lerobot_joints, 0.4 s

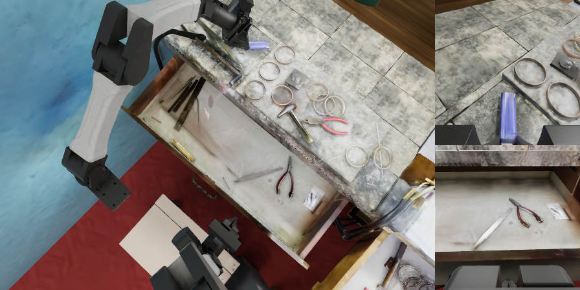R joints 83 142 40 30 67 70, 173 -48 -149, 93 1 -37, 1 -100 0, 0. L joints 8 146 116 -26 46 33, 578 280 1, 49 -66 -57, -71 -68 19, 19. Camera 149 -7 755, 18 17 -97, 68 -74 -1
{"right_j1.pos": 82.9, "right_j2.pos": 141.9, "right_j3.pos": 39.8, "right_j4.pos": 30.1, "right_j5.pos": 67.3, "right_j6.pos": 70.4, "right_grip.pos": 0, "left_j1.pos": 7.8, "left_j2.pos": 145.5, "left_j3.pos": 116.1, "left_j4.pos": -26.0, "left_j5.pos": 46.4, "left_j6.pos": 33.1, "left_grip.pos": 26}

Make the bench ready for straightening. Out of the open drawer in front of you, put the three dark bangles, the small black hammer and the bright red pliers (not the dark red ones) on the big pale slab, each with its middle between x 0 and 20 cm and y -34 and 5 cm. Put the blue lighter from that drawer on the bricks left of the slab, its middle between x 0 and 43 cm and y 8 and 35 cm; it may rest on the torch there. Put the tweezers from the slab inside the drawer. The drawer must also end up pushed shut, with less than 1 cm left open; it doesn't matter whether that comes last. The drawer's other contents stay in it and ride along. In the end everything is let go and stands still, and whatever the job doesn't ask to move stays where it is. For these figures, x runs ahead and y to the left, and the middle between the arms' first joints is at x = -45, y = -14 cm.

{"right_j1.pos": 79.4, "right_j2.pos": 142.5, "right_j3.pos": 38.9, "right_j4.pos": 38.6, "right_j5.pos": 66.1, "right_j6.pos": 62.9, "right_grip.pos": 0, "left_j1.pos": 8.1, "left_j2.pos": 144.0, "left_j3.pos": 116.9, "left_j4.pos": -27.2, "left_j5.pos": 46.3, "left_j6.pos": 33.7, "left_grip.pos": 46}
